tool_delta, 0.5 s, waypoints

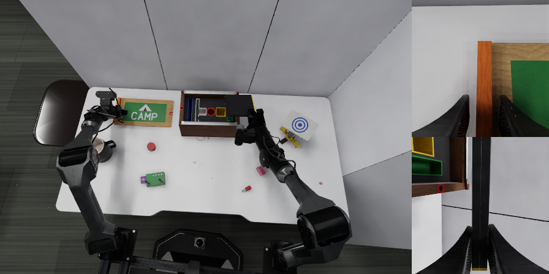R 168 783 412, -17 37 91, -1 -93 38, 12. L -416 963 528, -2 81 58, 100 4 -2, 26. Camera 996, 0 93 38, 100 0 0

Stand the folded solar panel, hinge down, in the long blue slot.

R515500507497502511488 L546535444495502496501
